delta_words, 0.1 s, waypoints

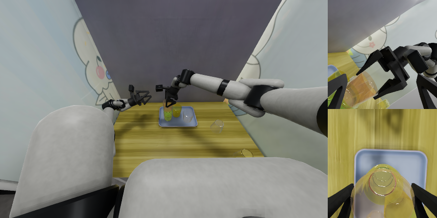R 10 441 489, -39 92 -1, -3 0 100, 70. L -109 388 510, 92 -23 32, -1 -82 -57, 89. Base. Camera 626, -2 72 70, 100 2 0

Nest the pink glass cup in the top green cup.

R down 4 ccw 1 close 40 L right 0 tipleft 1 open 1
